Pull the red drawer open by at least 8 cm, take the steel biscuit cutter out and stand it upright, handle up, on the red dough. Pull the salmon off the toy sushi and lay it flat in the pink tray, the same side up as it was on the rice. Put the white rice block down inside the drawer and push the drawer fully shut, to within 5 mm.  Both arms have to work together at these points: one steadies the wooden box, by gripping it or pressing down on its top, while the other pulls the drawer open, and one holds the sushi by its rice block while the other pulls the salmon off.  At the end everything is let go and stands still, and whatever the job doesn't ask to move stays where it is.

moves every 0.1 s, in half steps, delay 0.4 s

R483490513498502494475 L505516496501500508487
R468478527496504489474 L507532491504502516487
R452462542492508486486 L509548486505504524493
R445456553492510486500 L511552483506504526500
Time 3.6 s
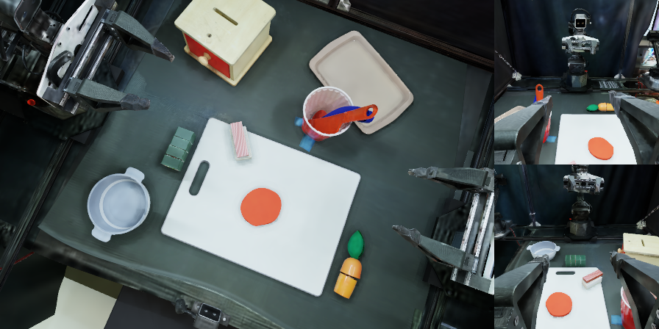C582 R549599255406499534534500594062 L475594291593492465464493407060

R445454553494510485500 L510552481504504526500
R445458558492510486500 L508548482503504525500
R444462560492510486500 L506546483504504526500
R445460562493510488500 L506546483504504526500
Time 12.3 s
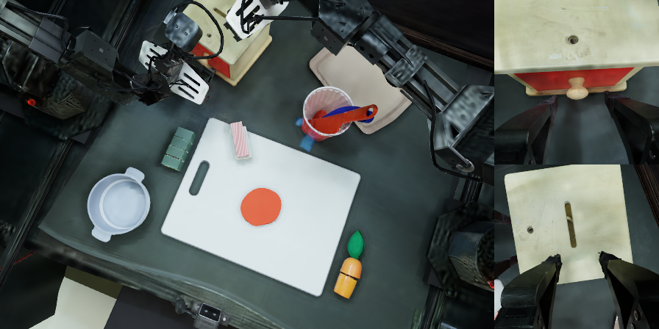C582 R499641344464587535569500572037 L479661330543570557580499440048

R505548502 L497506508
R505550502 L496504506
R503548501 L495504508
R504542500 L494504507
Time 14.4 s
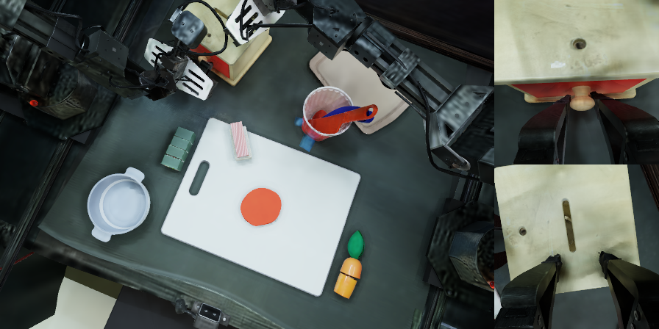C582 R499647344463587534569501572037 L479665333542571557580500441020

R503518501 L459498445
R503518501 L452500437
R503518501 L467498453
R504518500 L469498458
R503518501 L473498459
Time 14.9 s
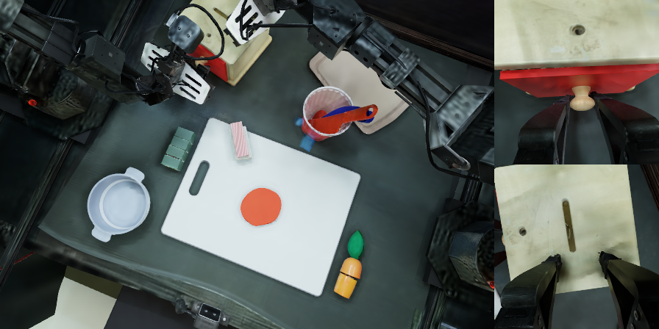C582 R499647344463586534569501572037 L477665330541571557581500441020

R503518501 L472498460
R503518501 L476498466
R504518500 L481498473
R504518500 L485498478
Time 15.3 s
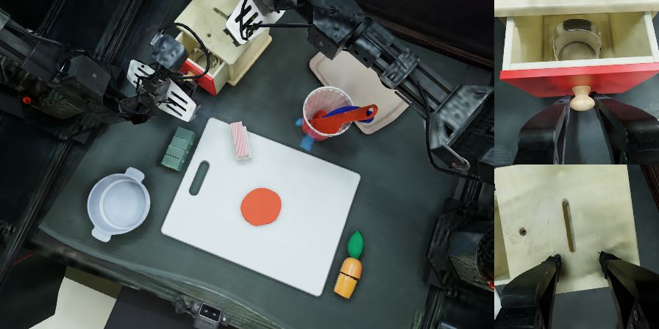C582 R499647344463586534569501572037 L471665322541571557581501441020

R504518500 L488498479
R502516499 L488498481
R502518499 L491498482
R502516499 L491498482
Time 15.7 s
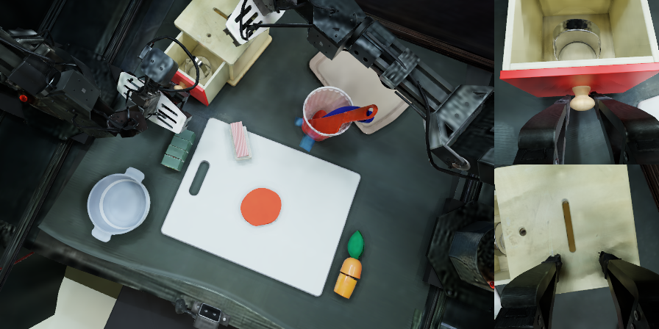C582 R499647344463586534569501572037 L467665316541571557581501441020

R504516500 L492498484
R504516500 L496498489
R504516500 L500498494
R504516500 L500498496
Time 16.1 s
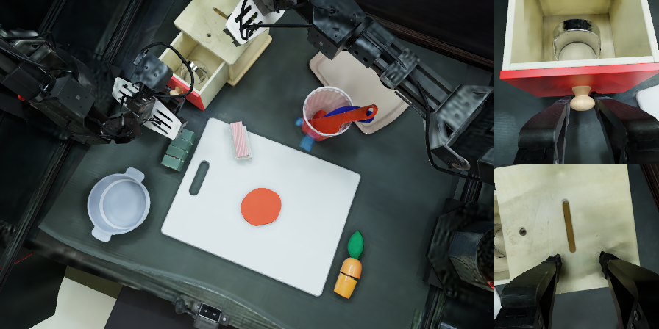C582 R499647344463586534569501572037 L465665314541571557581501441020

R504518500 L500498496
R504518500 L502498495
R504518500 L501498497
R504516500 L502498495
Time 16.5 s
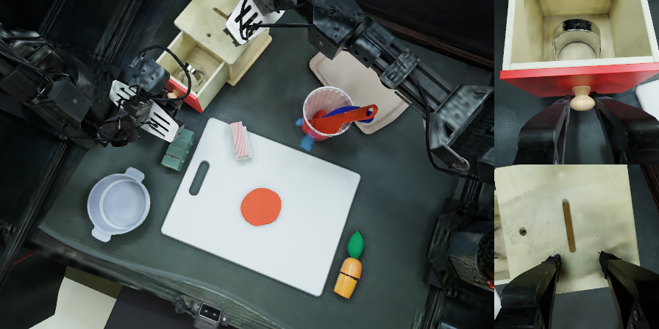C582 R499647344463586534569501572037 L464665313541571557581501441020

R504518500 L503498497
R504518500
R504518499
R504518500 L503498497499500498518
R504516500 L503498497499500498518
R504518500 L503500497500500500515
R504516500
R502516499 L497502503
R504518500 L495504504
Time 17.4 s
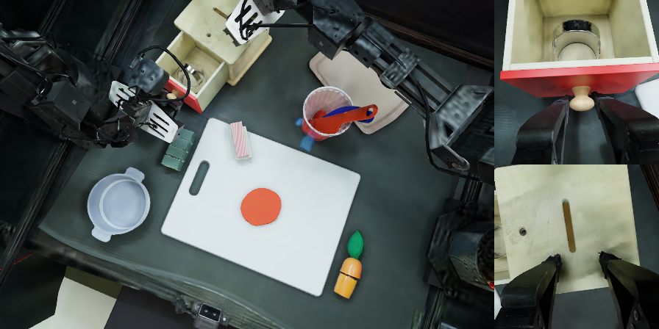C582 R499647344463586534569501572037 L464664312542571557581500441029

R504516500 L498502501
R498498494 L488486490500500500517
R492478490 L479468474498500501517
R472458477503498501500 L477458462492494501509
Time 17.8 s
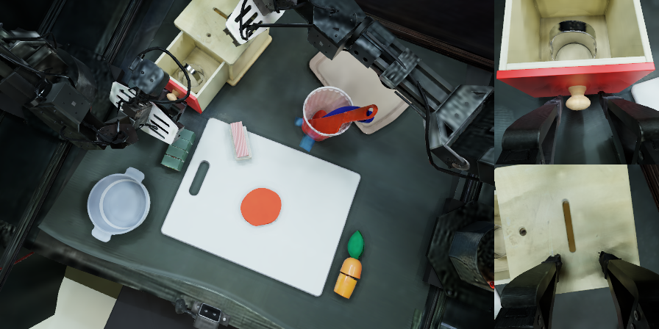C582 R499647344463586534569501572037 L464664312542571557580500441037

R455440466507496508500 L475462458484486502500
R446440461508496510500 L480470469484484504500
R434446450513492517500 L486480475482484505500
R428458446517490521500 L490486478480482503500
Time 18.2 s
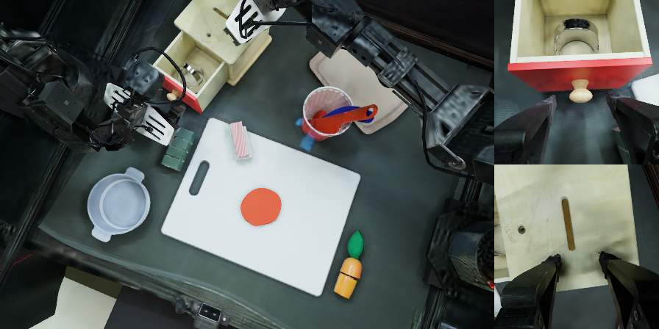C582 R499647344465588533569500572037 L462661309541571557581500442053

R427462444520490524500 L493490481480480503500
R426466441521490526500 L492490486478478504500
R425468439521488526500 L494490485478476504500
R436472445519490523500 L496490484480478503500
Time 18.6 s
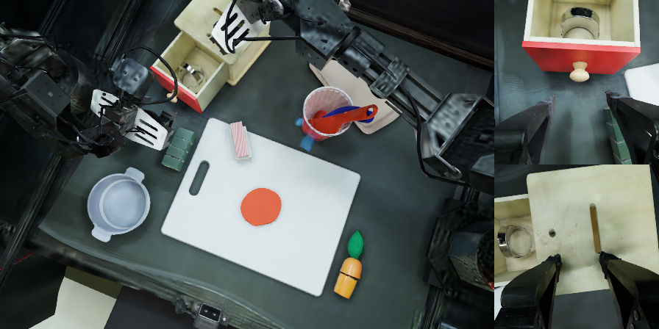C582 R492644338461585535567501574037 L458657304534578553587496450053

R443470451517492521500 L494490483476476505500
R444468455516492520500 L492488479472472504500
R463466469512494515500 L496488484480480503500
R477464479508496510500 L495488482479480502500
